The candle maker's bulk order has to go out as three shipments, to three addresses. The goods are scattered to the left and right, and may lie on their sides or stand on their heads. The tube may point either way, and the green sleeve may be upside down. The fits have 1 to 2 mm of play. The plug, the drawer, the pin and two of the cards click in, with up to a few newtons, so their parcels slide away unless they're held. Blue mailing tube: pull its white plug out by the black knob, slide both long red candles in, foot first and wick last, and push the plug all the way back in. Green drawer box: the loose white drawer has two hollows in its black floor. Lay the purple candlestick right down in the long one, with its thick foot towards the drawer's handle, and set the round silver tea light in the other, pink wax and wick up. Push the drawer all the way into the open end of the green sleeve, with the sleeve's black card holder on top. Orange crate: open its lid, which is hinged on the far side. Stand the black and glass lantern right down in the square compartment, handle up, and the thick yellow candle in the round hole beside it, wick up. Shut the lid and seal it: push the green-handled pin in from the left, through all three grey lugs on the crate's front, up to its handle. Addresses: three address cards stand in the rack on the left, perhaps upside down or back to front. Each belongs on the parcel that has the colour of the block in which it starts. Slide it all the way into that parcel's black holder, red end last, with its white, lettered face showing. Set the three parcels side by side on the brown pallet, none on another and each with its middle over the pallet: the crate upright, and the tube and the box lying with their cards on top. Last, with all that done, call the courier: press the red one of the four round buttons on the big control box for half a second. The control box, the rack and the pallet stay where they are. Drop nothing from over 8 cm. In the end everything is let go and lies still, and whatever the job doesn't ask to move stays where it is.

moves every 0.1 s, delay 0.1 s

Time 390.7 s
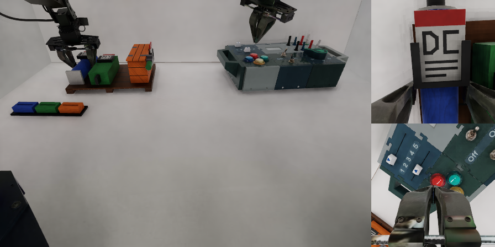C536 R552553419496598521436481574000 L413575426502598521600498502052

R501512497 L499484497
R501509497 L499476495
R501507498 L499469496
R500508497 L499468496
R501509497 L499474496
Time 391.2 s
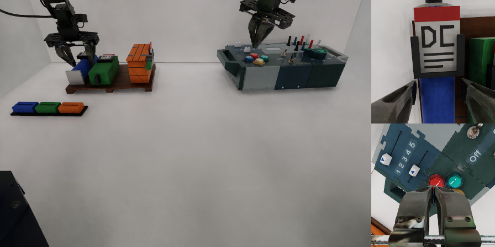C536 R552555419496598521436482574000 L413571425502598520600498501052

R500507498 L499476497
R501503499 L499479497
L497479497
L498480497
L497479497
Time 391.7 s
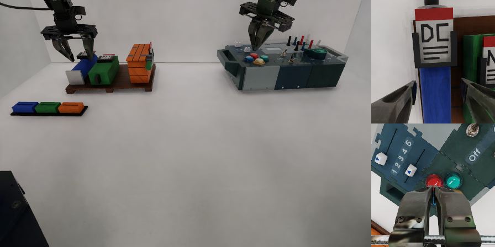C536 R552557419496598520435483574000 L414566424502598520600498501052

L498480497
L497482498
L496486498
L497487498
L497487499
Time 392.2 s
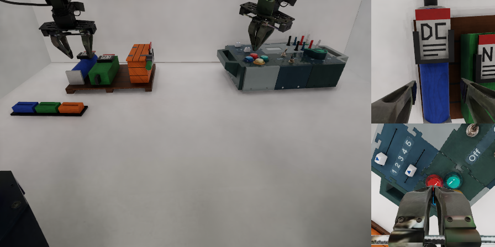C536 R552557419496598520435483574000 L414564424502598519600498501052

L497488499
L497487499
L497491499
L497495499
L497498499
hold
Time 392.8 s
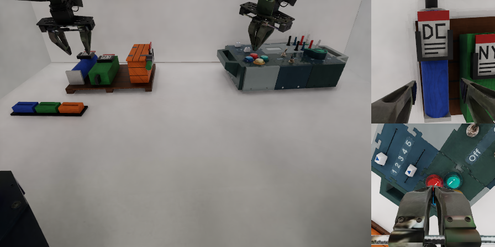C536 R552557419496598520435483574000 L413561423502598520600498501052

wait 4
R499502500
R500504500
R501506500
R501506500
R500507500
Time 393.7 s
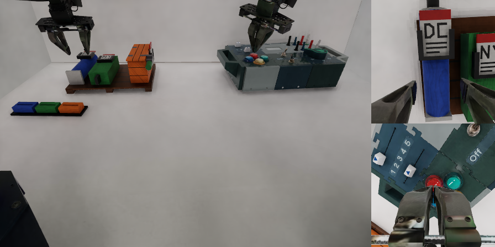C536 R552558419496598520435483574000 L413561423502598520600498501052

R500508500
R500508500
R500508500
R500507499
R501506499
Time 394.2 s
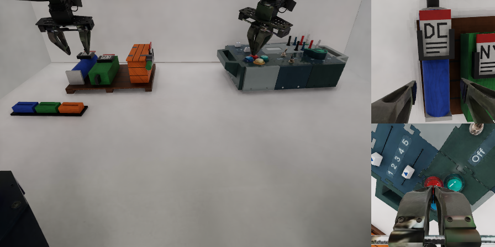C536 R552560419496598520435482574000 L413561423502598520600498501052

R501506499
R501506498
R501505498
R502505498
R501506498
R501505499
R501505498
R502505498
R501505498
R502506498
R500505498
R501506498
R501505498
R501505498
R501505498
R500502500500501500500
R500499502501501500500
R500483502502500500500
R501466501
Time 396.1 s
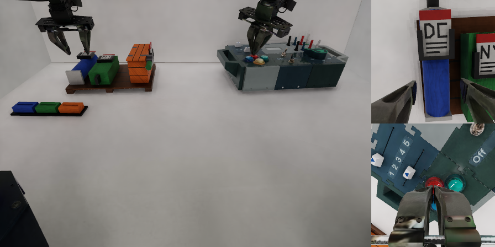C536 R552560419496598521436482574000 L413561423502598520600498501052

R501454498
R501444497503500501500
R501447496503500501540
R501453495501500500540
R500466498501500500529
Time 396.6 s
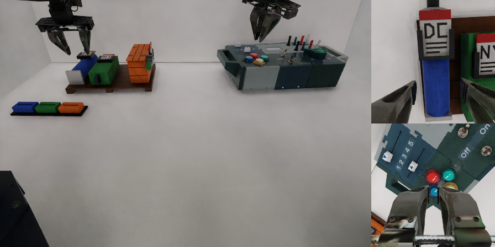C536 R553548416497598518436484575021 L413561423502598520600498501052

R499476501502500501509
R499482503503500501500
R499483504504500501500
R499483504504500501500
R499484504504500500500
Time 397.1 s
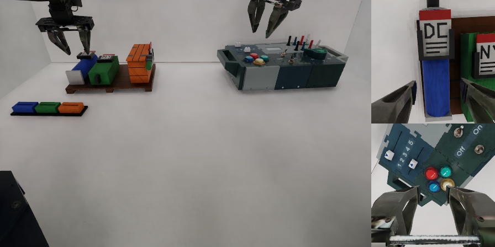C536 R553544415497598517436485575040 L413561423502598520600498501052

R500489503
R499493502
R500496502
R499498500
hold
